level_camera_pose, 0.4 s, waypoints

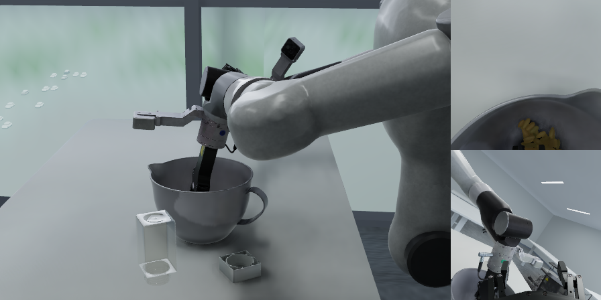R 30 279 1301, -35 -32 -88, -68 -56 48, 68. L -63 498 1142, -25 97 2, -13 -6 99, 29. Camera 568, 0 32 95, 100 0 0
R507570575465468412432444548068 L484624535475597502487494599029

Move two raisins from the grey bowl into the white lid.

R507570575465468412432444548069 L484630536476597499476495597028
